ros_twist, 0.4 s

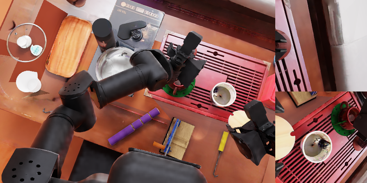R 302 -288 159, 35 35 -87, 71 -71 0, 85. L 539 -83 82, 64 -27 -72, -39 -92 0, 11. Camera 156 37 1252, 15 3 -99, 21 -98 0

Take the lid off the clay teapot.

right_twist: {linear: {x: 0.000, y: 0.000, z: 0.000}, angular: {x: 0.00, y: 0.00, z: 0.00}}
right_gripper: {position: 0.072}
left_twist: {linear: {x: 0.001, y: -0.001, z: 0.001}, angular: {x: 0.00, y: 0.00, z: -0.02}}
left_gripper: {position: 0.035}
